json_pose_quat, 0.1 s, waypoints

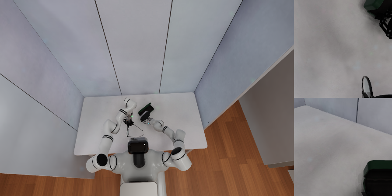R 467 -16 21, 53 44 -72, 64 -77 0, 5. L 338 102 160, -19 14 -97, -39 -92 -5, 3. Camera -114 -33 1474, 48 -3 -88, -6 -100 0
{"right": {"position": [0.467, -0.016, 0.021], "rotation": [0.126, -0.872, -0.316, -0.351], "gripper": 0.005}, "left": {"position": [0.338, 0.102, 0.160], "rotation": [0.049, -0.974, 0.193, 0.107], "gripper": 0.003}}

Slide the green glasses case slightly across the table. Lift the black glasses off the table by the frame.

{"right": {"position": [0.467, -0.015, 0.020], "rotation": [0.126, -0.874, -0.312, -0.351], "gripper": 0.018}, "left": {"position": [0.337, 0.104, 0.158], "rotation": [0.048, -0.974, 0.193, 0.106], "gripper": 0.000}}
